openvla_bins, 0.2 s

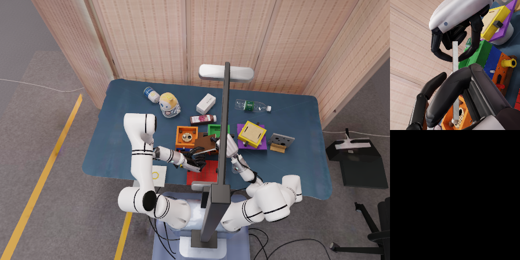R 88 61 1234, -76 -6 65, -38 -76 -53, 8, tips -14 96 114, -32 106 143, -32 73 91, -46 74 76, -62 80 65. L 48 103 1199, 55 -66 52, 38 75 54, 26, tips 17 90 117, 41 115 146, 35 74 84, 48 75 70, 64 78 60. Camera 1301, 1 -49 -87

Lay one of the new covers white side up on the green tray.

128 128 128 128 128 128 0 128 128 128 128 128 128 128 128 128 128 128 128 128 128 128 109 143 118 132 126 130 91 128 128 128 128 128 128 128 128 128 128 128 128 128 128 128
